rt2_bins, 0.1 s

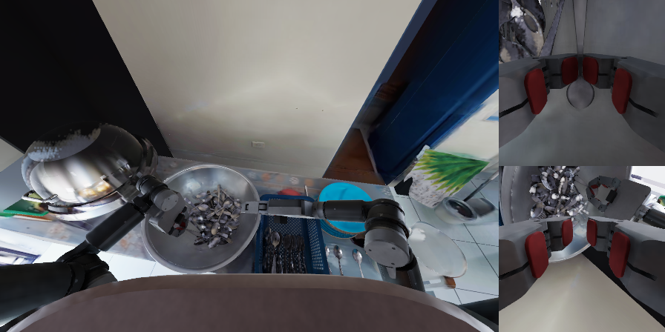R 362 9 292, 31 72 -62, -19 69 70, 27. L 379 340 27, 1 4 -100, -94 35 0, 9. Base. Head 0 50. Camera 78 0 892, 63 0 -77, 0 -100 0

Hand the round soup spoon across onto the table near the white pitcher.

0 128 128 128 128 128 128 173 128 128 132 128 128 128 234 128 128 128 128 128
